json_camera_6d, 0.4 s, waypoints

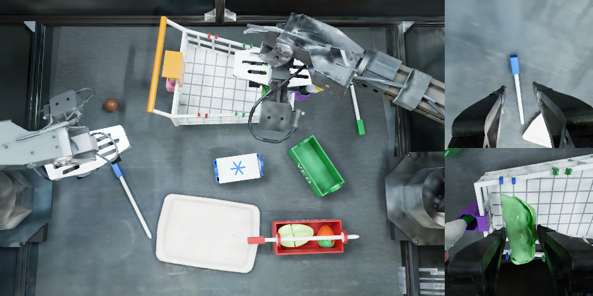R 94 -126 721, -1 15 99, -99 -11 1, 34. L -240 27 759, -2 12 99, 91 -41 7, 31. Camera 862, 1 -14 -99
{"right": {"position": [0.094, -0.126, 0.721], "rotation": [-0.108, 0.983, -0.150, -0.994, -0.108, 0.008], "gripper": 0.034}, "left": {"position": [-0.240, 0.027, 0.759], "rotation": [-0.414, -0.905, 0.099, 0.910, -0.409, 0.068], "gripper": 0.031}}

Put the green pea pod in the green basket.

{"right": {"position": [0.147, -0.059, 0.708], "rotation": [0.183, 0.973, -0.143, -0.983, 0.181, -0.024], "gripper": 0.024}, "left": {"position": [-0.239, 0.047, 0.801], "rotation": [-0.453, -0.887, 0.096, 0.892, -0.447, 0.071], "gripper": 0.030}}
